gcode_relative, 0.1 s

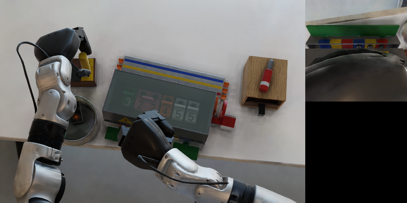R 268 40 96, 41 -8 -91, 19 98 0, 18, tips -30 64 135, -25 85 122, -56 38 53. L 410 179 101, 3 -52 -86, 100 5 1, 33, tips 29 62 128, 31 102 125, 58 42 50. Camera 44 21 1020, 30 2 -95, 5 -100 0

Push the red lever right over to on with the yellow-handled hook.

T1 G91 G1 X-1.3 Y0.3 Z-3.2 A0.0 B0.0 C0.0 S0.0
T2 G91 G1 X0.0 Y0.0 Z0.0 A0.0 B0.0 C0.0 S28.9
